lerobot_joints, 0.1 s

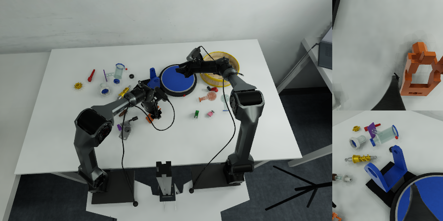R joints 1 120 -88 77 55 -92, 491 -99 161, 38 81 -45, 83 -51 -22, 31. L joints -38 110 -76 -2 53 18, 304 48 50, 7 -9 -99, -83 -56 -1, 56. Camera -144 -4 924, 46 -1 -89, -6 -100 -1
{"right_j1.pos": 1.5, "right_j2.pos": 119.6, "right_j3.pos": -87.6, "right_j4.pos": 76.7, "right_j5.pos": 54.7, "right_j6.pos": -92.5, "right_grip.pos": 31, "left_j1.pos": -37.8, "left_j2.pos": 110.0, "left_j3.pos": -75.8, "left_j4.pos": -2.0, "left_j5.pos": 52.6, "left_j6.pos": 18.4, "left_grip.pos": 56}

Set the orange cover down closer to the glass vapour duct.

{"right_j1.pos": 1.5, "right_j2.pos": 119.6, "right_j3.pos": -87.6, "right_j4.pos": 76.7, "right_j5.pos": 54.7, "right_j6.pos": -92.5, "right_grip.pos": 32, "left_j1.pos": -38.0, "left_j2.pos": 111.1, "left_j3.pos": -75.0, "left_j4.pos": -2.1, "left_j5.pos": 50.5, "left_j6.pos": 18.5, "left_grip.pos": 57}
